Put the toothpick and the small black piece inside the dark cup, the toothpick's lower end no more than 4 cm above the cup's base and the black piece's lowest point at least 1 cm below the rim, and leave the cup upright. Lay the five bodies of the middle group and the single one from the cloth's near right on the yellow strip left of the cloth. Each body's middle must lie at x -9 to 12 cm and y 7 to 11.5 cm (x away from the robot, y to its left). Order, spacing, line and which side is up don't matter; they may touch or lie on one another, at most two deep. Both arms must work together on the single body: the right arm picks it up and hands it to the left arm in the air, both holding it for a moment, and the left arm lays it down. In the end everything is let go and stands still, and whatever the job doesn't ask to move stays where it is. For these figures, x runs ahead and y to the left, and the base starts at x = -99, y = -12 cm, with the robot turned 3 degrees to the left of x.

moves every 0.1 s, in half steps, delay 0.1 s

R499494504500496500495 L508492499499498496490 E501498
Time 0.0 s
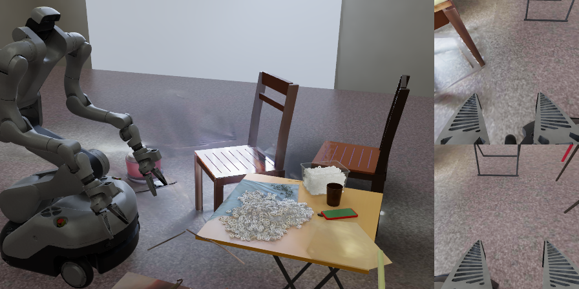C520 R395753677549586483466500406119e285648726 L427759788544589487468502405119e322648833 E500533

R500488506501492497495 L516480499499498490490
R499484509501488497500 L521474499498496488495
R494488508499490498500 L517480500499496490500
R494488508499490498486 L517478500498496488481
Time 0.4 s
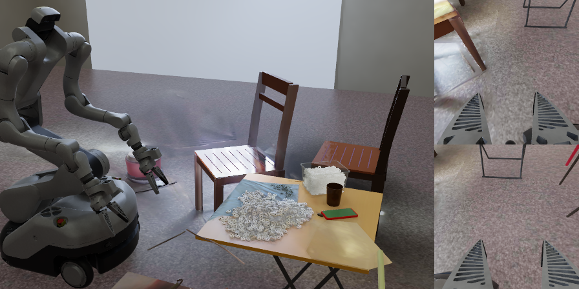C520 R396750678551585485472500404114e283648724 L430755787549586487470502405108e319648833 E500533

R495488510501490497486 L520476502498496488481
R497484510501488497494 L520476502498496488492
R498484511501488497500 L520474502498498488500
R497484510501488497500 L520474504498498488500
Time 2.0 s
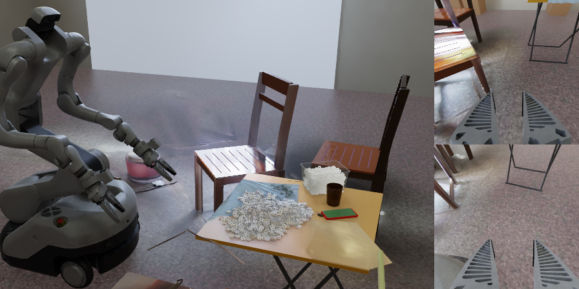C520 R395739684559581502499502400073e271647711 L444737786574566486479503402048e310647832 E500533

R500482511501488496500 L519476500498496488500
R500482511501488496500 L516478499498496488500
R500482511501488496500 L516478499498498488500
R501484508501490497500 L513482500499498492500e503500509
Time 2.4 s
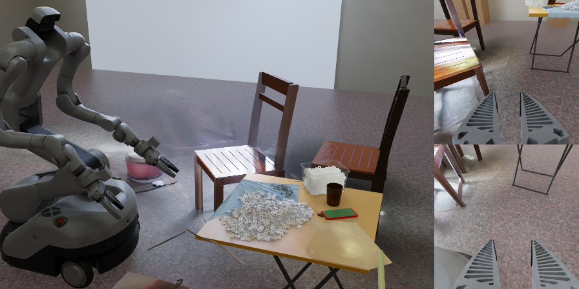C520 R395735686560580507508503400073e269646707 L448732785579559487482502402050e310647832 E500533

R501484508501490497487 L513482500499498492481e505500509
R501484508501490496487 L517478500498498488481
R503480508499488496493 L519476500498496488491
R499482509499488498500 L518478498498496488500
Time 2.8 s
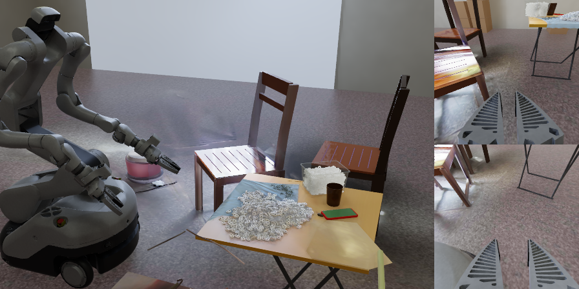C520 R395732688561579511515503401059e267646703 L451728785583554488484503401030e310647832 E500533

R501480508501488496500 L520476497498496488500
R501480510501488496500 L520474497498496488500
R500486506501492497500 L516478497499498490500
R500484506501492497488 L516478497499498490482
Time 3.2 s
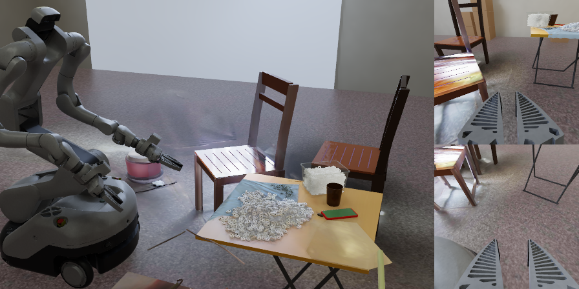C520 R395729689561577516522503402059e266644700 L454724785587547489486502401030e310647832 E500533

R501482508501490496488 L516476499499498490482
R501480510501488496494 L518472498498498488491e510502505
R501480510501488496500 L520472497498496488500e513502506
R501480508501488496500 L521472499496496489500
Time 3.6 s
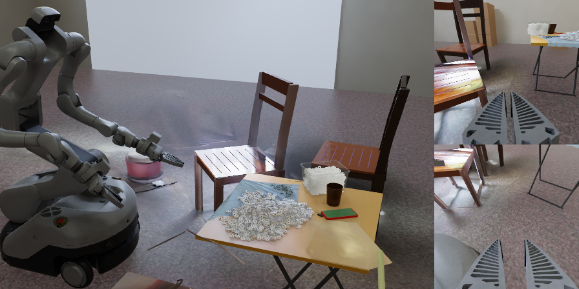C520 R396726691562576521529503404046e265643696 L457719784591541490488502401011e311647832 E500533

R501480508501488497500 L521472499497498491500
R500484506499490498500 L515478499497498492500
R504484505499490496487 L511476500498498494500
R505480507501490496487 L509472501499498496500
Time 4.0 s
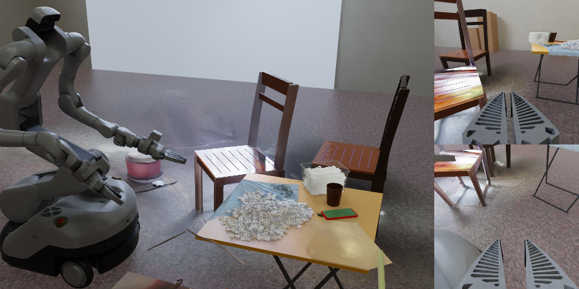C520 R395723693561575525536502407040e264642693 L460715784593536490489501401011e313647832 E500533

R503480508501490496493 L508468499501498496500
R503480508501488496500 L504470499501498496500
R503478509501488496500 L504470499499498496500
R503480508499488496500 L504470501499500496500
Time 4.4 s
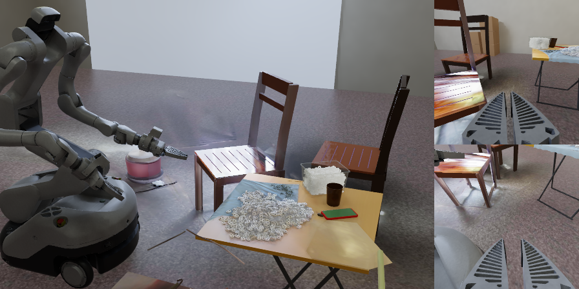C520 R395720695561574530543502410032e264641690 L462708784594533491491500400011e312647832 E500533

R504482505499490496500 L504476501
R505474507501490496488 L502476499
R505468509501488496488 L500474500
R506466511501486496494 L500472500
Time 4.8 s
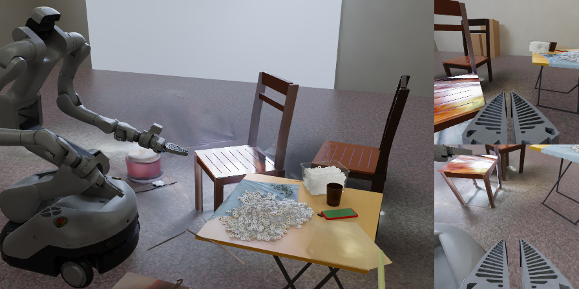C520 R395716696559573534549501413020e264640686 L462703784594532491491500400011e311647832 E500533

R505466509501486496500 L497472499
R505470507501490496500 L497476499
R506470504501492496500 L498488501
R504470505501494497500
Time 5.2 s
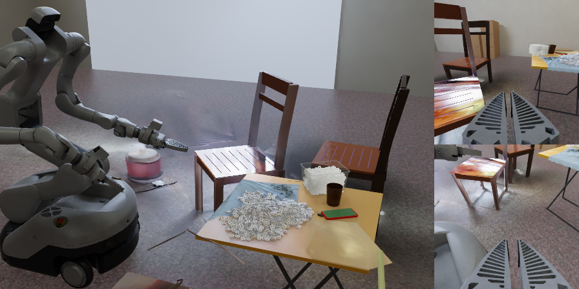C520 R395711698558571539555501416020e264639683 L462699784594532491491500400011e309646832 E500533

R503470503
R503472503
R501476502500498500500
R499480503
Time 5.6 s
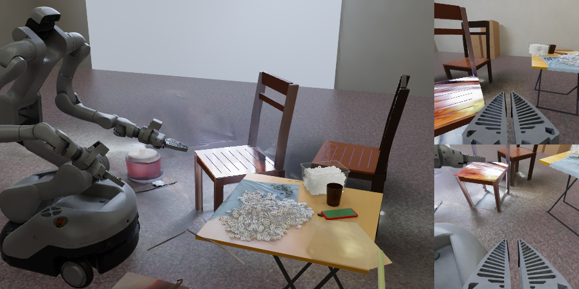C520 R396706698558571540557500418020e264638682 L462699784594532491491500400011e309646832 E500533

R500482500499498498500
R498484501 Le507500508
R497488503 Le507500508
R497490503
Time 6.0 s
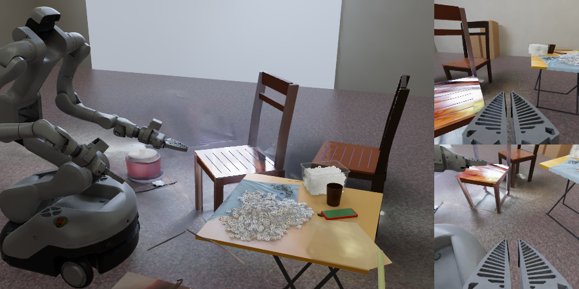C520 R396702698559570540557499418020e264637681 L462699784594532491490501401011e309646833 E500533

R496490501
R496490501
R496492501
R496494501
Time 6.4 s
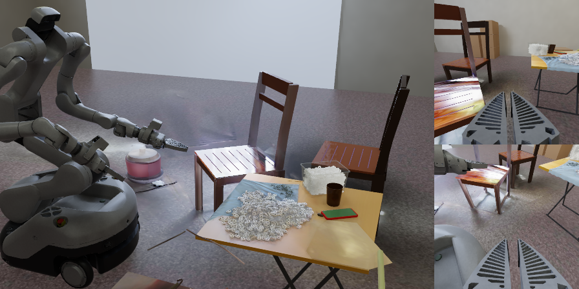C520 R396700698559570540557499418020e264637680 L462699784594532491490500400011e310646833 E500533

R496494501
R496494501
R496494501
R496494501
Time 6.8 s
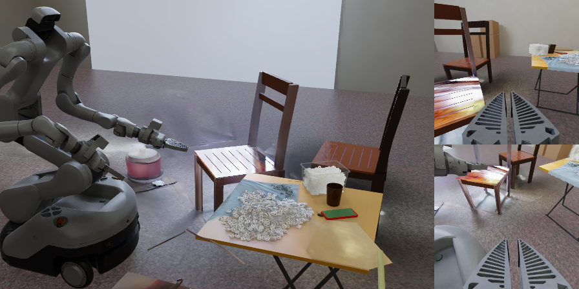C520 R396699698559570540557499418020e264637680 L462699784594532491490501400011e310646833 E500533

R496496501
R496496499
R496496499
R496496501
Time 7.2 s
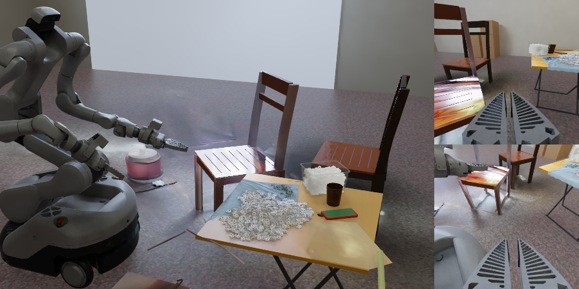C520 R396698698559570540557499418020e264637680 L462699784594532491490501400011e310646833 E500533

R496496501
R496496501
R496496501
R496496501
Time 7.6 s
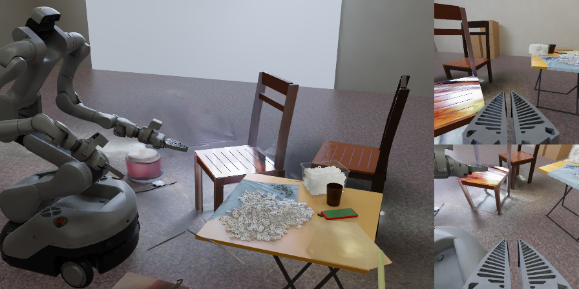C520 R396697698559570540557499418020e264637680 L462699784594532491490501400011e310646833 E500533

R496496501
R496498501
hold
hold
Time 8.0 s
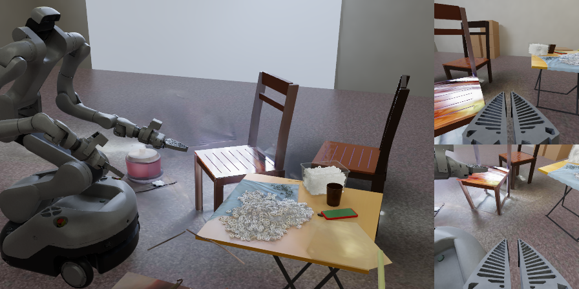C520 R396696698559570540557499418020e264637679 L462699784594532491490501400011e310646833 E500533

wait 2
B505499500
B510499500
B515498500
B519497500
B521497500
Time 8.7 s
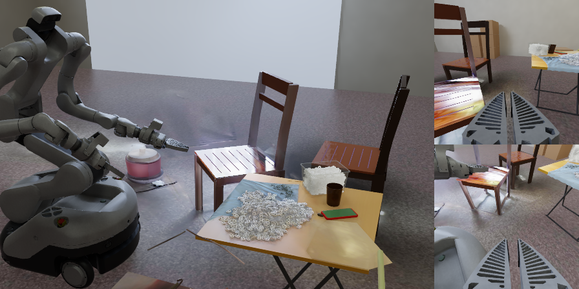C520 R398697698559570541557499418020e266637679 L464699784594532491490501400011e312646833 E500533

B522496499
B522496499
B522495500
B522495500
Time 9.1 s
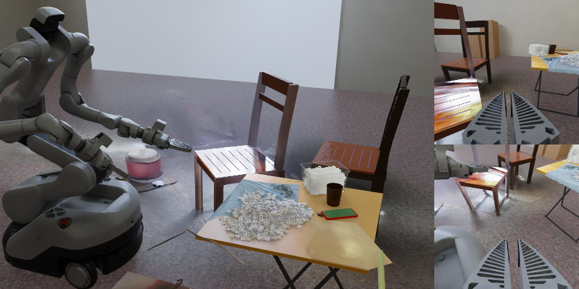C520 R402697696559570541557499418020e270637677 L468699782594532491490500400011e316646831 E500533

B522495500
B522495499
B522495499
B522495499
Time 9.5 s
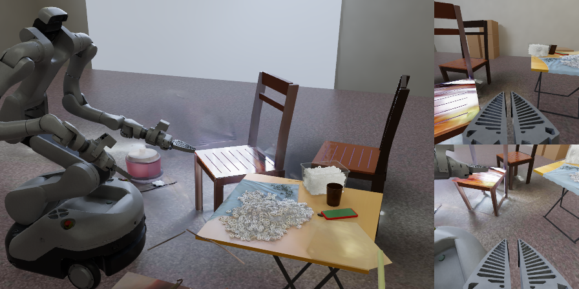C520 R407697693559570541557499418020e275637674 L473699779594532491490500400011e320646828 E500533

B522495500
B522496500
B521496499
B521496499
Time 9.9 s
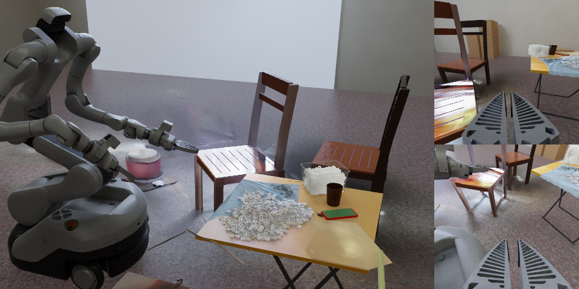C520 R411697691559570541557499418020e279637672 L477699777594532491490500400011e325646826 E500533

B521495499
B522495500
B522495499
B522495499
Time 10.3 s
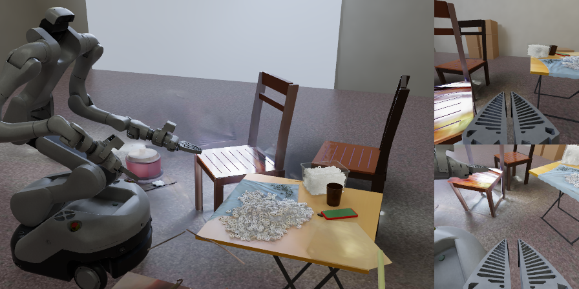C520 R415697689559570540557499418020e283637670 L481699775594532491490500400011e329646824 E500533

B522495499
B522495499
B522495499
B522495499
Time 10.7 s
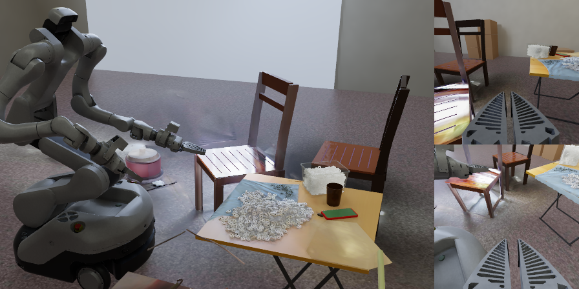C520 R420697686559570540557499418020e288637668 L486699772594532491490500401011e334646822 E500533

B522495499
B522495499
B522495499
B522495499
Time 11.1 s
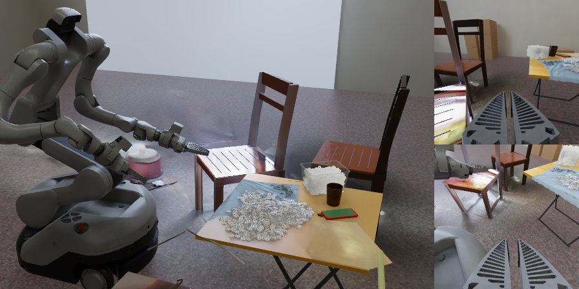C520 R424697684559570540557499418020e292637665 L490699769594532491490500401011e338646819 E500533

B522495499
B522495500
B522496499
B522496499
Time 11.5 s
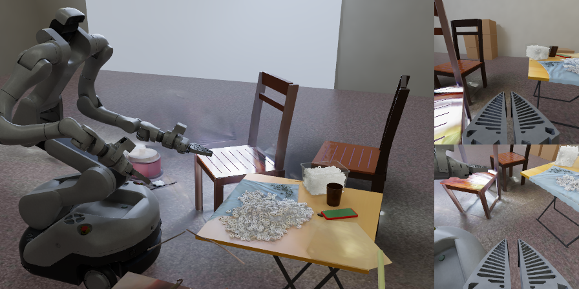C520 R428697682559570540557499418020e296637663 L495699767594532490490500401011e343646817 E500533

B522496499
B522495499
B522495499
B522495499
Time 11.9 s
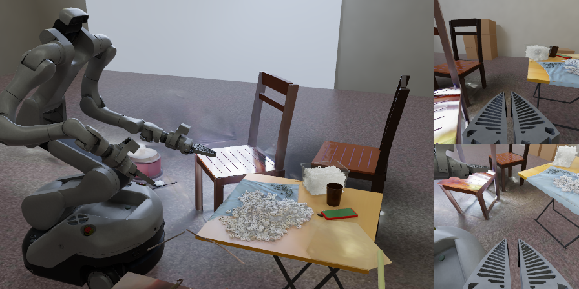C520 R432697679559570540557499418020e301637661 L499699765594532490490500401011e347646815 E500533

B522495499
B522495500
B522495500
B521495499
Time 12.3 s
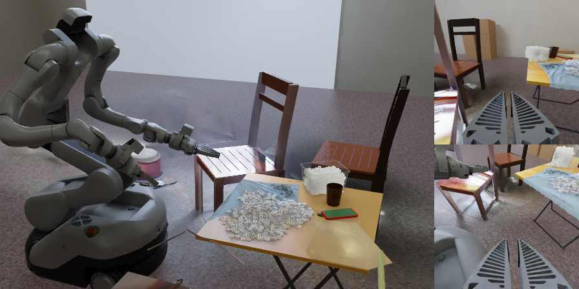C520 R437697677559570540557499418020e305637659 L503699762594532490490500401011e351646812 E500533

B521495499
B521495499
B522495499
B522495499
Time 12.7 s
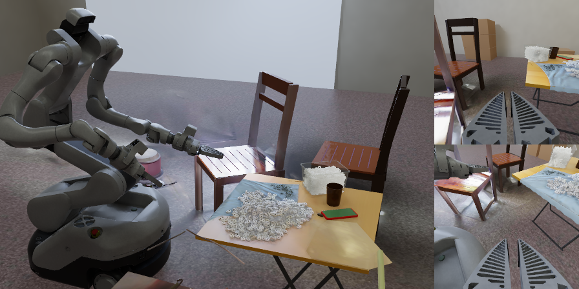C520 R441697674559570540557499418020e309637656 L508699760594532490489500401011e356646810 E500533

B522495499
B522495499
B522496499
B522496499
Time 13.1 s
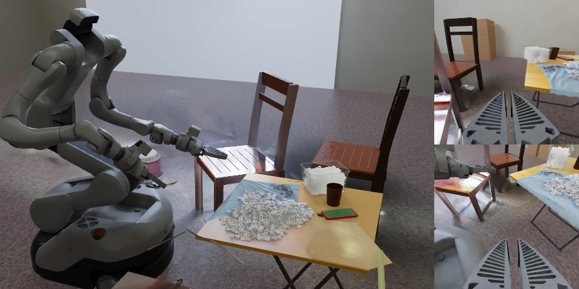C520 R445697672559570540557499418020e313637654 L512699757594532490489500401011e360646808 E500533

B522496499
B522495499
B522495499
B522495499
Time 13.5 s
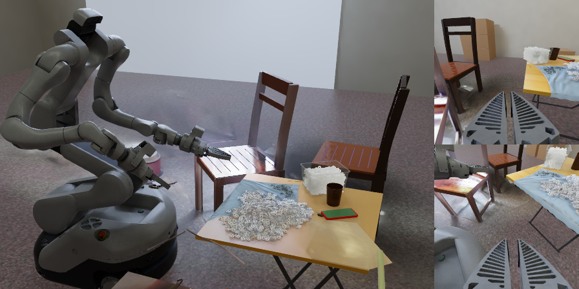C520 R450697670559570540557499418020e318637652 L516699755594532490489500401011e365646805 E500533

B522495499
B522495499
B522495499
B522495500
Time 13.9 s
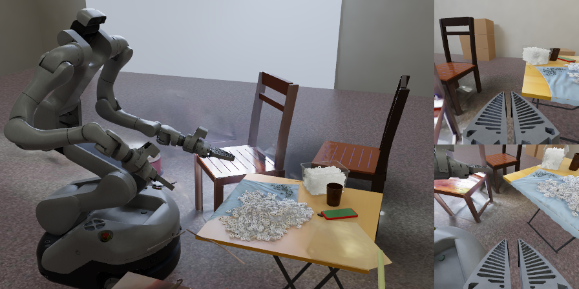C520 R454697667559570540556499417020e322637649 L521699752594532490489500401011e369646803 E500533

B522495499
B522495499
B522495499
B522495499
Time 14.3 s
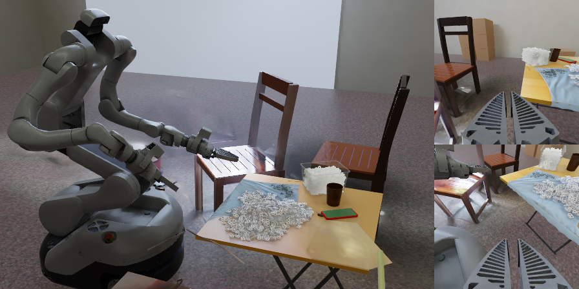C520 R458697665559570540556499417020e326637647 L525699749594532490489500401011e374646801 E500533

B522495499
B522495499
B522496500
B522496499
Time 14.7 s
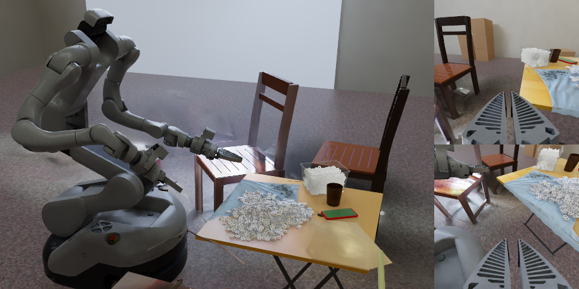C520 R462697662559570540556499417020e330637645 L530699747594532490489500401011e378646798 E500533

B522496499
B522495499
B522495499
B522495499
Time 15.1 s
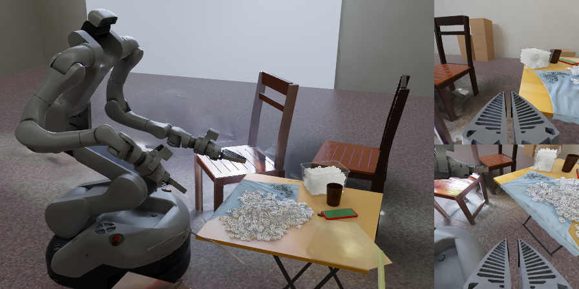C520 R467697660559570540556499417020e335637643 L534699745594532490489500401011e382646796 E500533

B522495499
B521495499
B521495499
B521495499
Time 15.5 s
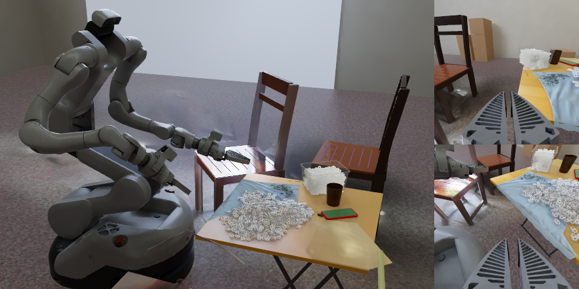C520 R471697657559570540556499417020e339637640 L538699742594532489489500401011e387646794 E500533

B522495499
B522495499
B522495500
B522495499
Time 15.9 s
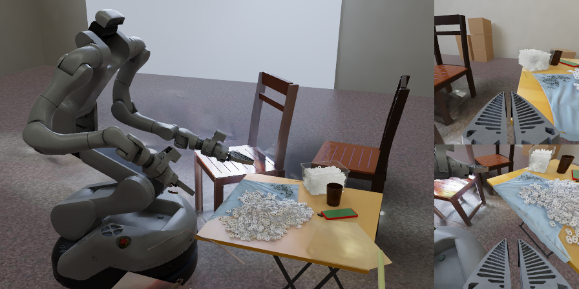C520 R475697655559570540556499417020e343637638 L543699739594532489489500401011e391646791 E500533

B522495499
B522496499
B522496499
B522496499
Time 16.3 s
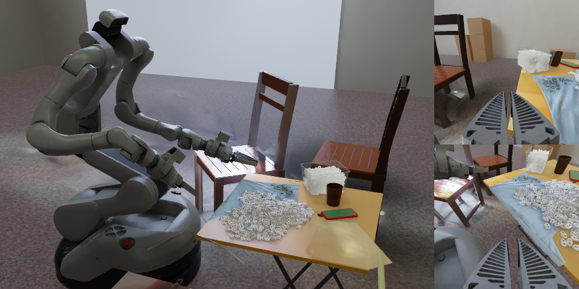C520 R479697652559570539556499417020e347637636 L547699737594532489488500401011e396646789 E500533

B522495499
B522495499
B522495499
B522495499
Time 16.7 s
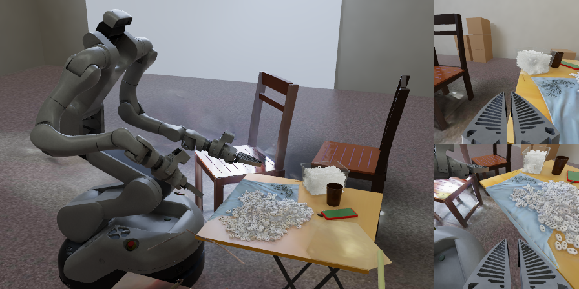C520 R484697650559570539556499417020e352637633 L551699734594532489488500401011e400646787 E500533

B522495499
B522495499
B522495499
B522495499
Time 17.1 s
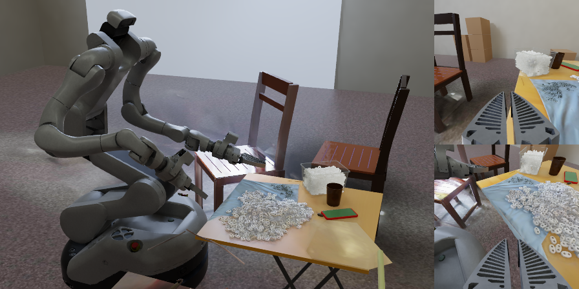C520 R488697647559570539556499417020e356637631 L556699732594532489488500401011e404646784 E500533

B522495500
B522495499
B522495499
B522496499
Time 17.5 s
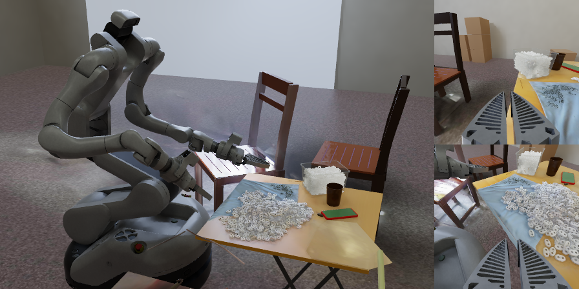C520 R492697645559570539556499417020e360637629 L560699729594532489488500401011e409646782 E500533

B522496499
B522496499
B522495499
B522495499
